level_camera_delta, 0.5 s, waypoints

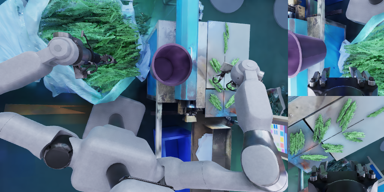R 674 762 48, 61 79 -4, 39 -25 89, 58. L -23 823 131, 52 85 2, -85 52 -4, 49. Camera 1717, 18 98 -5, 98 -18 0

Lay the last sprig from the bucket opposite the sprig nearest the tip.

done
